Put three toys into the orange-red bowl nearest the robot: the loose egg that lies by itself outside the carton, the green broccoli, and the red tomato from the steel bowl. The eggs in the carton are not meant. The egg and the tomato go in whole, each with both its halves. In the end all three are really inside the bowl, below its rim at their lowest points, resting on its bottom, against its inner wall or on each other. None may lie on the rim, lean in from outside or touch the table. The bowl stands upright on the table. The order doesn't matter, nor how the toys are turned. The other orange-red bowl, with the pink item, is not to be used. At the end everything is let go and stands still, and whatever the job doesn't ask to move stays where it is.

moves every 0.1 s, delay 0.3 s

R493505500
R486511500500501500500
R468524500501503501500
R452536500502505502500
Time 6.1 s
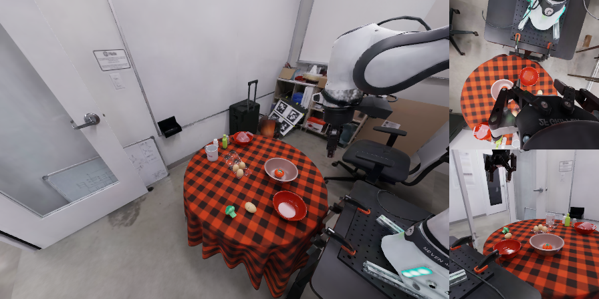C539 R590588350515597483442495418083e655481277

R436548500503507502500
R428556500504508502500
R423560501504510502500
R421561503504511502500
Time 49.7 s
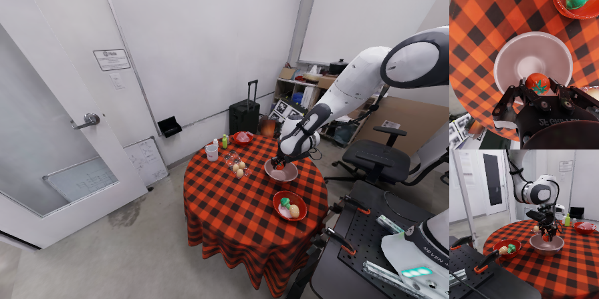C539 R577666408498600502406499466059e612512344

R497485397
R497493404
R497499410
R498503424
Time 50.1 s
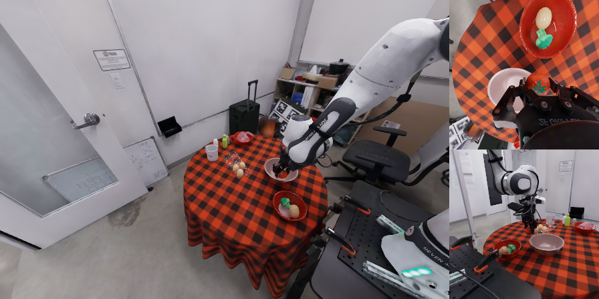C539 R572657381499600500406499465059e611499329

R500505437
R502505457
R503506472
R504503486
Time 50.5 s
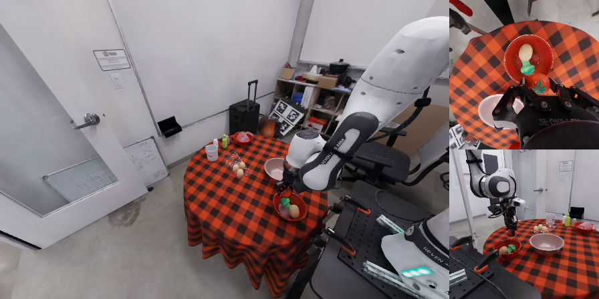C539 R569660356500600499406500465059e607496321

R505502493
R505499497
R504498497
R504497497
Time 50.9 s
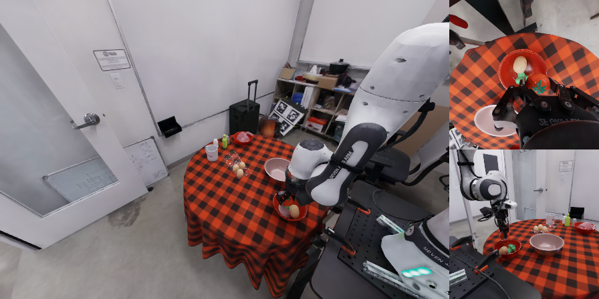C539 R568662347500600500406500465059e604497318

R504496497
R504496497
R504497497
R504496497
R503496497
R504497497
R503497497
R503497497
R508500493500509500490
R512503489500517500490
R513514487500526499490
R512523486499532499490
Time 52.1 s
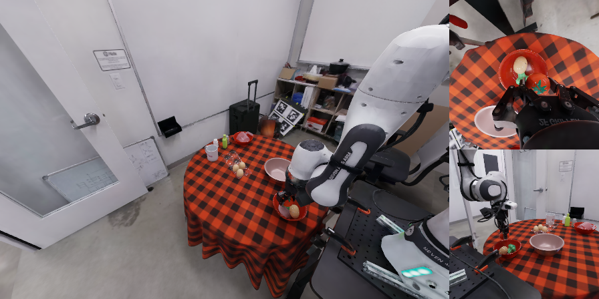C539 R568663347500600500406500467059e604497319

R507528488499524499490
R504530491499514500490
R500525494499506500490
R498519497499503500490
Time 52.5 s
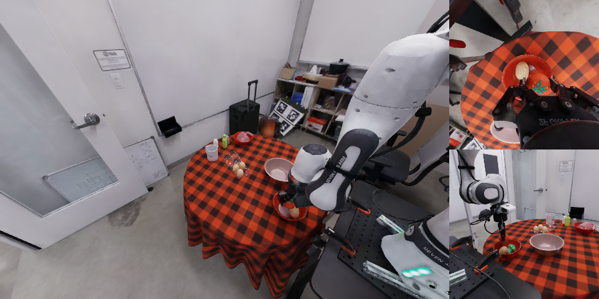C539 R572667346500600500400500491059e601500320

R497511498499502500514
R496505498499501501511
R497501498499501501511
R497499497
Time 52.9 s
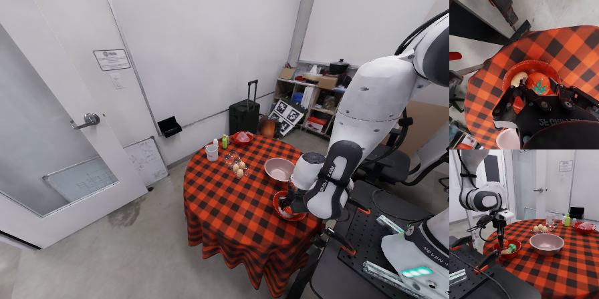C539 R573674344501600501400501499059e596506323

R498498496
R498497496
R498491496
R498485496
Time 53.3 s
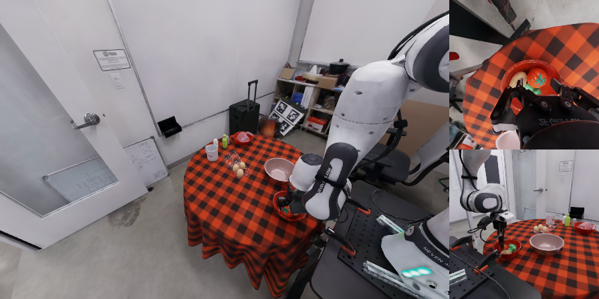C539 R573675345501600501400501500070e595507324

R498468496
R498451496
R501434494498500500513
R504422491498499499513
R506423488498499499511
R507429485
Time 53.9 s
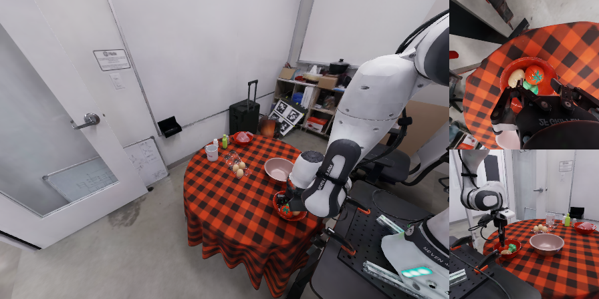C539 R571671346499600502400499500072e597504321

R509445483
R511460484
R512475486
R511485487
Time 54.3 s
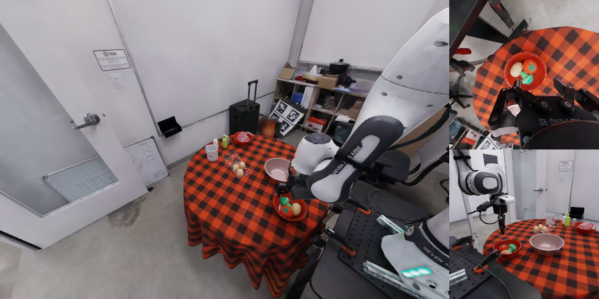C539 R569653348499600502400499500083e609491310

R510491488
R509493489
R508493490
R508493491
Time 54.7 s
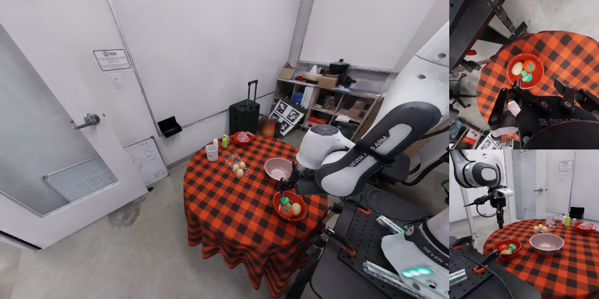C539 R570647347499600502400499501083e616487305

R508493491
R508493491
R507493490
R507493490
R506493492
R505493493
R505494494
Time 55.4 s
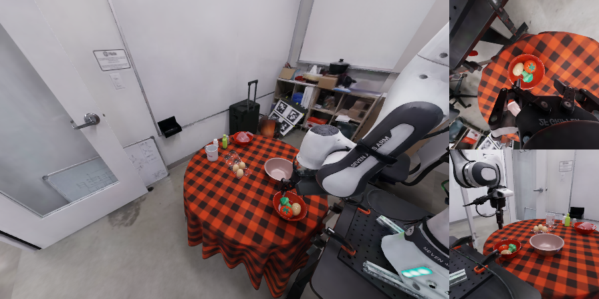C539 R571647346499600501400499500083e617486305

R505494494
R505495494
R505495494
R505495494
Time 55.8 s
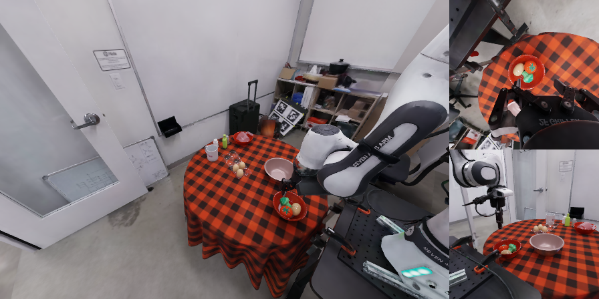C539 R571646345500600501400500500083e618486305

R504495494
R504495494
R503495495
R503495495
R503496496
R502496497
R502497497
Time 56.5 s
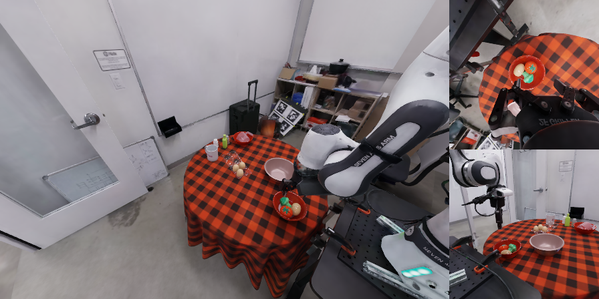C539 R571646345500600501400500500083e618486304

R502498497
R502498497
R502498498
R501498498
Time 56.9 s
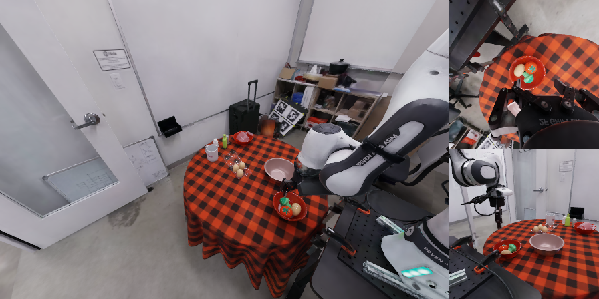C539 R572645344500600500400500500083e619485304

R501498498
R501498498
R501498498
R501498498
R501498498
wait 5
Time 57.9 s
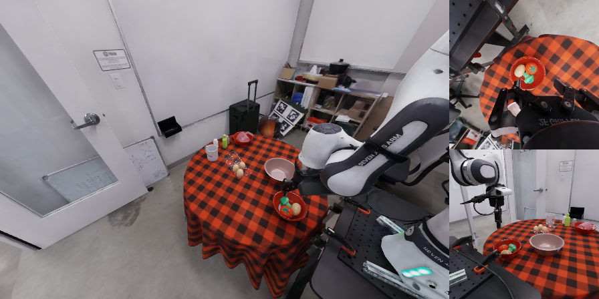C539 R572645344500600500400500500083e620485304

hold
hold
hold
hold
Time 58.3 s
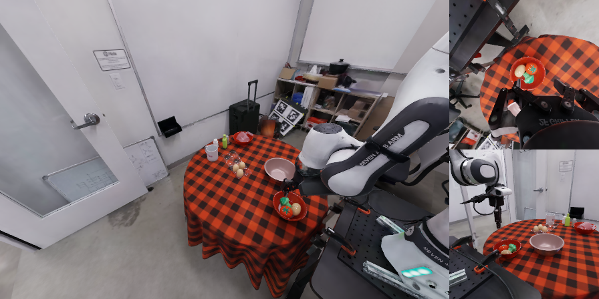C539 R572645344500600500400500500083e620485303

hold
hold
hold
hold
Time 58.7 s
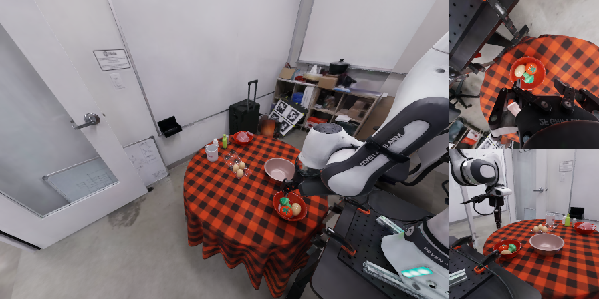C539 R572645344500600500400500500083e620485303

hold
hold
hold
hold
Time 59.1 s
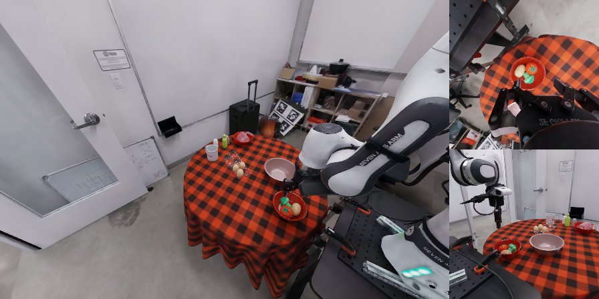C539 R572645344500600500400500500083e620485303

done
